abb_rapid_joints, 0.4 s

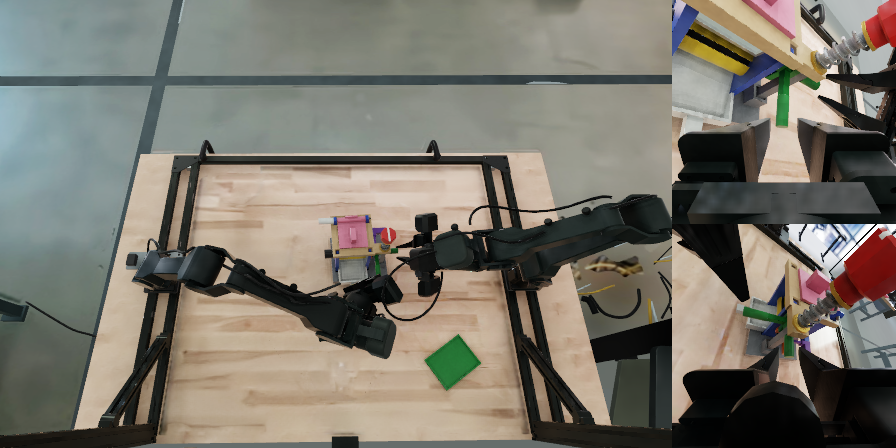R joints 4 67 29 -3 20 -22, 38 -138 126, 30 73 -61, 86 6 50, 22. L joints -18 136 109 -43 -58 59, -27 -69 120, 74 -46 -50, 4 -70 71, 22. Camera -302 28 1027, 42 -1 -91, 0 -100 1
T_ROB_R: MoveAbsJ [4.2,67.1,29.2,-3.3,20.5,-21.7], vmax, fine, tool0;
T_ROB_R: g_MoveTo 21.8;
T_ROB_L: MoveAbsJ [-18.5,135.8,109.3,-43.3,-57.6,59.2], vmax, fine, tool0;
T_ROB_L: g_MoveTo 22.1;

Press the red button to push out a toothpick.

T_ROB_R: MoveAbsJ [4.4,66.5,29.1,-4.1,20.7,-21.5], vmax, fine, tool0;
T_ROB_L: MoveAbsJ [-19.4,135.6,109.9,-45.3,-57.8,57.4], vmax, fine, tool0;
T_ROB_L: g_MoveTo 23.3;
